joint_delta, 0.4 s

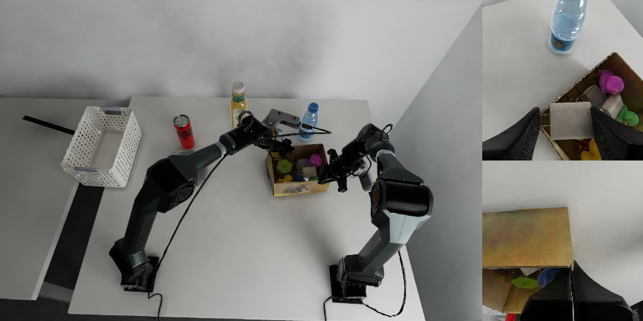R joints -8 101 -64 28 68 63, 286 -244 92, -8 43 -90, -99 -12 3, 3. L joints -46 124 -107 -1 42 -19, 385 -102 133, 40 -41 -82, -50 -85 19, 58. Camera -167 -8 939, 52 3 -85, 5 -100 -1

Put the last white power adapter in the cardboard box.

R500500500500500500497 L487513485479490502458
